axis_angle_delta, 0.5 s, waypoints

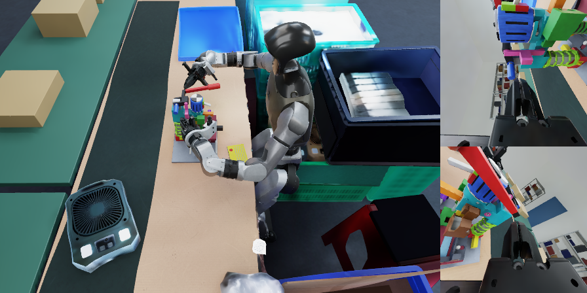R 345 -124 215, 51 85 -10, 56 -24 79, 0. L 353 32 200, 43 -90 -10, -4 9 -100, 0. Camera 260 737 948, -3 -61 -79, -100 5 0

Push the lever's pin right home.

right position: 1.7 1.3 -1.8; rotation: 0.51 0.86 -0.05 10.9
left position: 1.8 -0.3 1.2; rotation: 0.01 0.08 1.00 6.7
